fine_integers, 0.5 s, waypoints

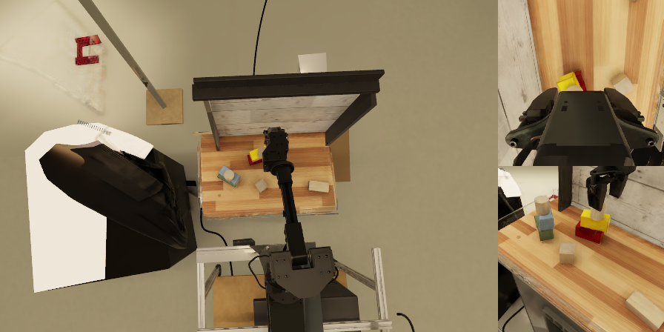R 329 19 119, 0 0 -100, -100 5 0, 51. Camera 172 86 910, 16 -1 -99, -5 -100 0
32912,1948,11942,-21579,22738,0,5084

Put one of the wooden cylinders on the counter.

34013,3562,11624,-22034,22384,-55,5180
